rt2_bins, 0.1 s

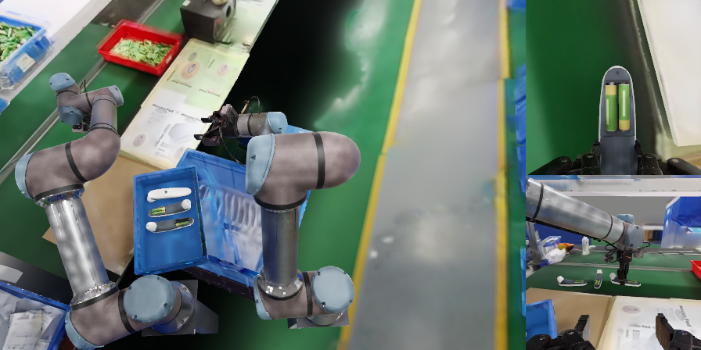R 565 144 293, 26 89 -37, 96 -28 0, 71. L 756 647 49, 0 0 -100, -59 -81 0, 33. Camera -127 -50 1181, 49 -2 -87, -5 -100 0

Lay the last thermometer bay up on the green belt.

0 128 128 128 128 128 128 50 128 128 125 128 128 128 255
